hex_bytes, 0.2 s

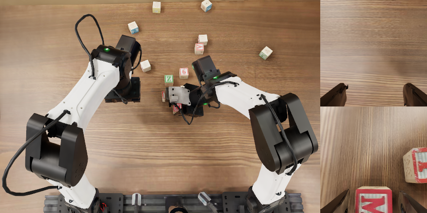R 47 868 285, -58 81 -4, -4 2 100, 46. L -120 790 292, -1 100 0, 100 1 3, 51. Camera 895, -1 95 32, 100 1 0

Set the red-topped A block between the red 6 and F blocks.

86D81676E7B48197D17D28008008008008008006C3
